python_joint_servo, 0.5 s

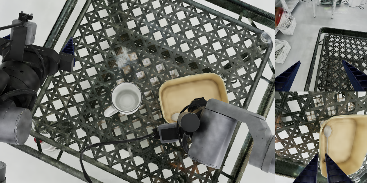R joints -41 -44 72 -102 -33 69 -121, 297 -160 46, 15 4 -99, 95 27 16, 19. L joints 3 7 0 -119 14 53 97, 442 211 207, 81 -14 -57, -16 -99 2, 103. Camera 166 -16 1118, 18 2 -98, 9 -100 0
right.servo_j([-0.720, -0.767, 1.253, -1.775, -0.572, 1.199, -2.115])
right.gripper.move(0.019)
left.servo_j([0.054, 0.126, 0.006, -2.080, 0.242, 0.933, 1.689])
left.gripper.move(0.103)

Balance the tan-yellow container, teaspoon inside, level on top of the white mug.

right.servo_j([-0.713, -0.742, 1.262, -1.718, -0.560, 1.165, -2.127])
right.gripper.move(0.018)
